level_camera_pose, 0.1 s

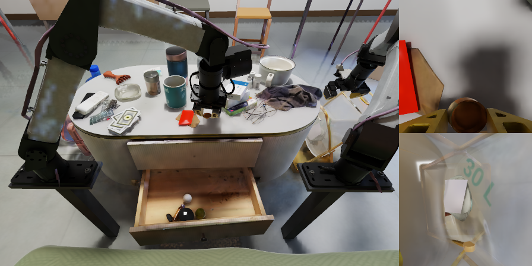R 629 490 714, 10 95 29, 99 -10 -2, 94. L 23 385 471, -2 97 22, 98 7 -19, 27. Camera 900, 0 71 71, 100 0 0
R657623429510595529599490498094 L506596368498597522598507481027

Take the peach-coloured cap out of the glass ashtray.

L510601370504596528598501482023
